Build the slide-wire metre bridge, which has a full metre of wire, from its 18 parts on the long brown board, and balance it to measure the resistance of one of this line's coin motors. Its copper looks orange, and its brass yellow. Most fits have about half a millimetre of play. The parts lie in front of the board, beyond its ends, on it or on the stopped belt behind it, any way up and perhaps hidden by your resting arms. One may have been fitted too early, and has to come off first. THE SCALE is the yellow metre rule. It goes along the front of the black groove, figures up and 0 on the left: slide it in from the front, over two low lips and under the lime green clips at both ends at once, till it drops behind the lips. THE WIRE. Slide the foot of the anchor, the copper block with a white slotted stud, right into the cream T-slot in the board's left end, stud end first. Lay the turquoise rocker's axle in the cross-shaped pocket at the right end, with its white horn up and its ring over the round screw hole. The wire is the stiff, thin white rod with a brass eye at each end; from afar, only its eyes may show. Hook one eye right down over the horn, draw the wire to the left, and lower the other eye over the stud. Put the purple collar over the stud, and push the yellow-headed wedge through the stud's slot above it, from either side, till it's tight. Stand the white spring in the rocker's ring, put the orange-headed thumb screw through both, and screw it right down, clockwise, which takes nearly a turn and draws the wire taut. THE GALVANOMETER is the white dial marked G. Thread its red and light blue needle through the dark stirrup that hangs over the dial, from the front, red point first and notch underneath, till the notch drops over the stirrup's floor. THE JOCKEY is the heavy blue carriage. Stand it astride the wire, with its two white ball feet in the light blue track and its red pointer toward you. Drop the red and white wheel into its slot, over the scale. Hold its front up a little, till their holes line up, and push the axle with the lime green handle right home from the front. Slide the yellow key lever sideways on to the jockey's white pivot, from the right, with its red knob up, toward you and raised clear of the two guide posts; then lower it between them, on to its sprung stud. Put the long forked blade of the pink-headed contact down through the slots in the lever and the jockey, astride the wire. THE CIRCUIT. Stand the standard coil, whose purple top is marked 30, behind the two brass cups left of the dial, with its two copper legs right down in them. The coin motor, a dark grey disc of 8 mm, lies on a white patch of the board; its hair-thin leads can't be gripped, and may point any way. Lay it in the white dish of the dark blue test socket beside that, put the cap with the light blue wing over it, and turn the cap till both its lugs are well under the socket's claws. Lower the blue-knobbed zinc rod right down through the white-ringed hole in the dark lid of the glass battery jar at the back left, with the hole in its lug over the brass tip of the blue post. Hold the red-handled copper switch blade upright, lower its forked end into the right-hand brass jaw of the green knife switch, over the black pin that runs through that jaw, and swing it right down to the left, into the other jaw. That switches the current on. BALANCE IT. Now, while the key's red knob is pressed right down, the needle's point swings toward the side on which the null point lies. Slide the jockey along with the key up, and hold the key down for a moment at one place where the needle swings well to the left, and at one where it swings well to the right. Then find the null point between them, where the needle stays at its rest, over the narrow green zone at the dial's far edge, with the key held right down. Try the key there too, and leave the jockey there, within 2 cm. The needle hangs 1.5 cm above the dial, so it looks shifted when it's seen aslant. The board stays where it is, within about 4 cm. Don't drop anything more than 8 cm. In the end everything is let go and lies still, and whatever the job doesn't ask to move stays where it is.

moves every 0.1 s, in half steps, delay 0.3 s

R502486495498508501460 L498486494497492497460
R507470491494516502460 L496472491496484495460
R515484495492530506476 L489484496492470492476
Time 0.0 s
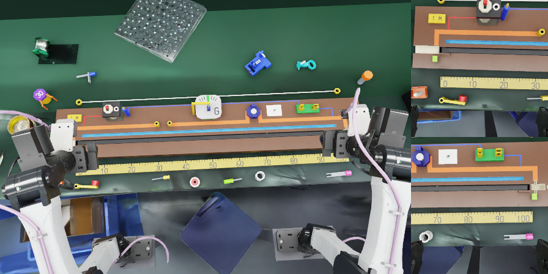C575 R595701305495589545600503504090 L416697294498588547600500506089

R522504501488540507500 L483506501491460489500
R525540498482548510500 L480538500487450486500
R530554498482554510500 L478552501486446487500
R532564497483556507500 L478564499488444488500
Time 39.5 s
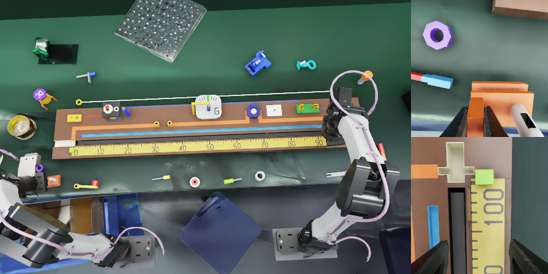C575 R618758322534594503503502400048 L361760281499597524599497514010

L495492504
L495492504
L497494503
L497498503
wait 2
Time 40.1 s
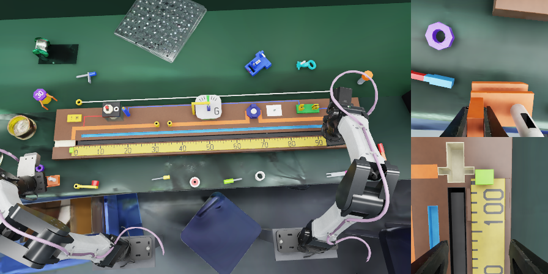C575 R618758322534594503503502400048 L361759281499597524599498514010

hold
L497476512501500497491
L495450524504500494491
L481452547503498488491
L479472563503498481491
L492508551498498475491
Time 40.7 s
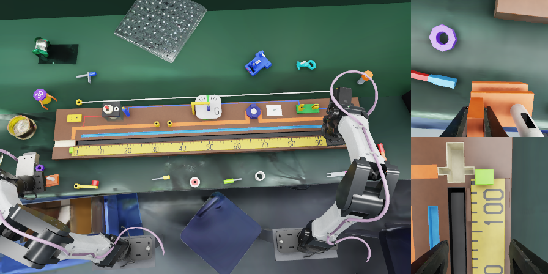C575 R618758322534594503503502400048 L360758282498597524599498514010

L497534549493496468491
L497538549490496467491
L496530541493496475492
L495528544496496476491
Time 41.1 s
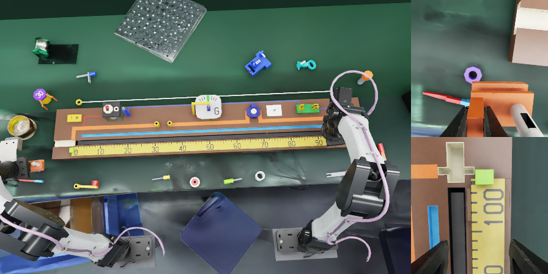C575 R618758322534594503503502400048 L352747293498595530599498514010

L499530542494496472491
L487536551493496473491
L486546554493496473492
L499564544493496473491
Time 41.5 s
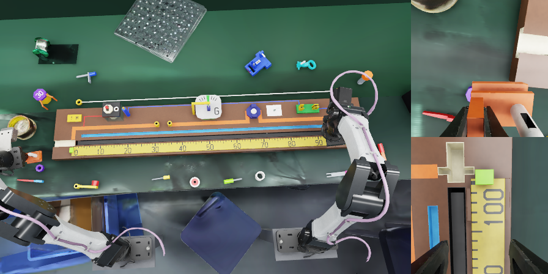C575 R618758322534594503503502400048 L347747301504595530598491515010

L507576532491496473491
L512580523492498475492
L516578513491498480491
L522572506493498483491
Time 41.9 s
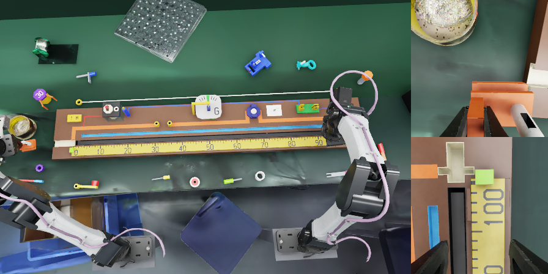C575 R618758322534594503503502400048 L341749311508595531598486516010

L524564500494498485491
L523564499494500487491
L520560500495500489492
L520558500495500489491
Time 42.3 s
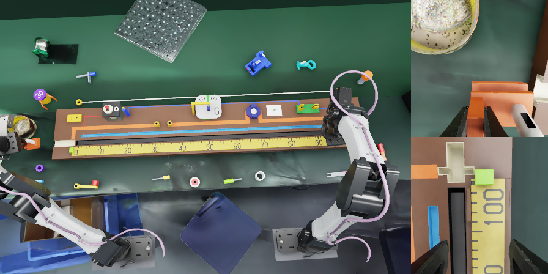C575 R618758322534594503503502400048 L341755313513595529597482517010

L524550500495500489491
L530544500495500489491
L532540499495500489492
L528532499496500491492
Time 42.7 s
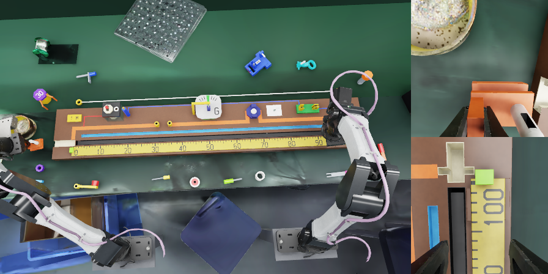C575 R618758322534594503503502400048 L342759314513595529597481517010

L520520500499498494492
L513514499
L513512499
L511504500
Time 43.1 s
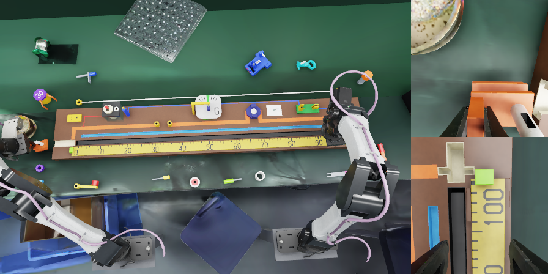C575 R618758322534594503503502400048 L344763314516595527596479517010

L513504499
L512504497
L508500499
L503496501
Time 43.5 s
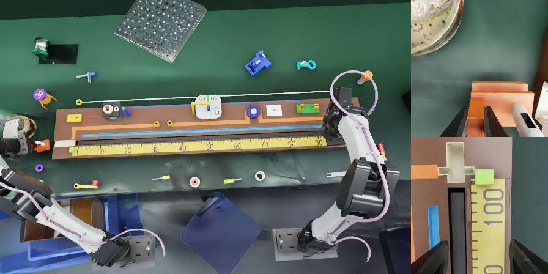C575 R618758322534594503503502400048 L345764314516595527596479518010

L501494502
L501496502
hold
hold
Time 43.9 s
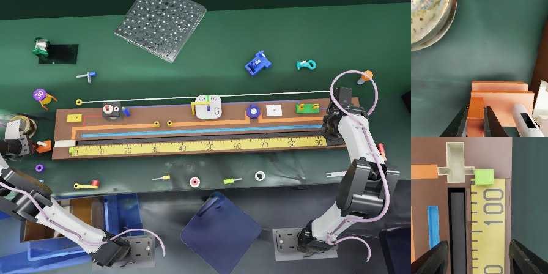C575 R618758322534594503503502400048 L346765313518595527596477518010

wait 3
L506500499
L514500503
L517500504
L515502504
L508502503
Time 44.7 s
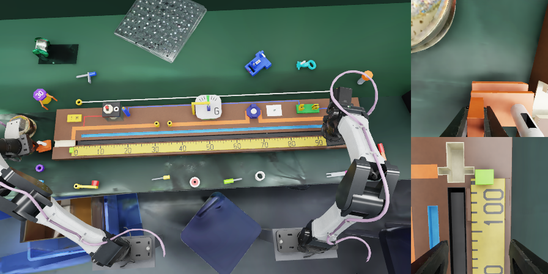C575 R618758322534594503503502400048 L346764314518595527596477518010

L504504498
L504506498
L504510498
L505510496497500503491
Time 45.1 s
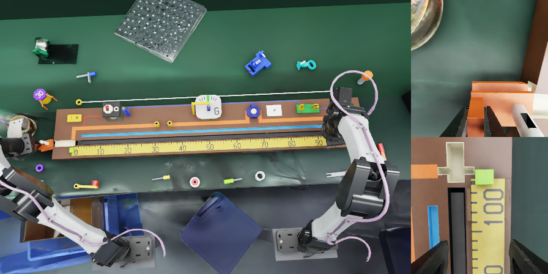C575 R618758322534594503503502400048 L348764314517595527596477518010

L505510496496500506491
L501502497496500515492
L491496499495500524492
L491496493495500524492
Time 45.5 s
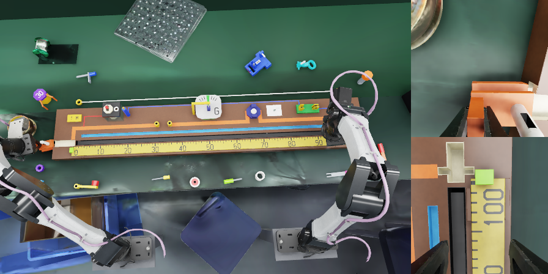C575 R618758322534594503503502400048 L349764314517595528596477518010

L491496489495498524491
L491496489496500521492
L492496491493502520492
L493496494495510518491
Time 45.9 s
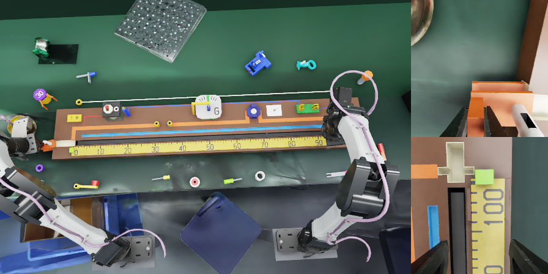C575 R618758322534594503503502400048 L351764314511596527597484517010

L497498497494516516491
L497498499495520513491
L501496502495524513492
L500498500496518511491
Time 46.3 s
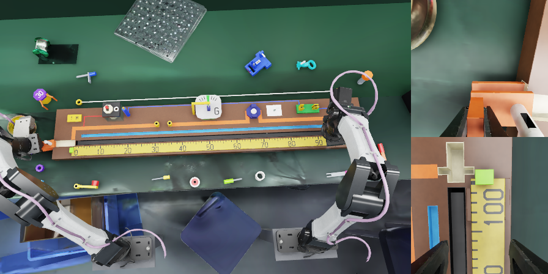C575 R618758322534594503503502400048 L351763315504596527598491515010

L497498499495512509491
L494498496495506509491
L494498496496504506491
L491498495496504506492
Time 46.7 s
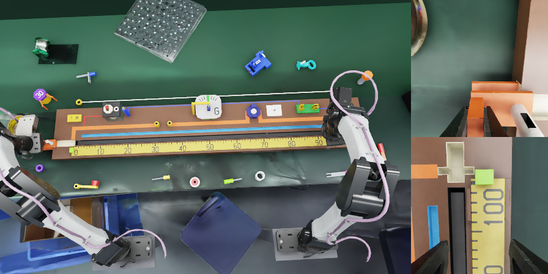C575 R618758322534594503503502400048 L352763316504597526600494507010

L491498495496504506491
L491498495496502506491
L489498496497502508492
L489498496496502506491
L491498495498502505491
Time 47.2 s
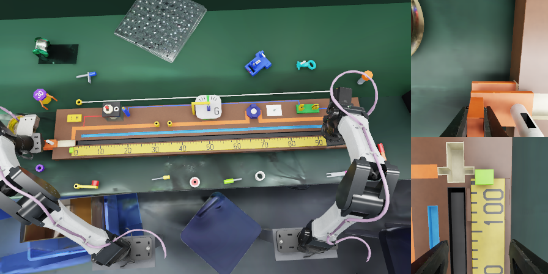C575 R618758322534594503503502400048 L352762316504597525600495505010

L491500495
L492500497
L495500498
L495500498
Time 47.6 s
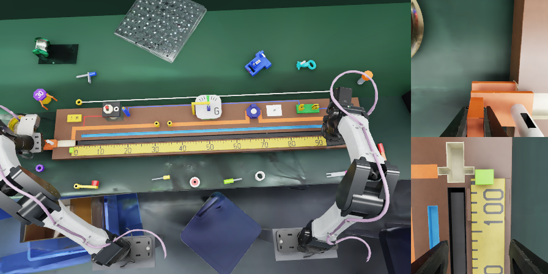C575 R618758322534594503503502400048 L352762316503597525600496504010

L497500499
hold
hold
L506500499
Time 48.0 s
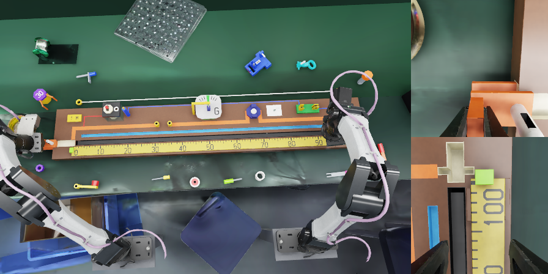C575 R618758322534594503503502400048 L352762316502597525600497503010

L513500501
L520500500
L524502500
L523502499
L527502497
L532504497499496494492
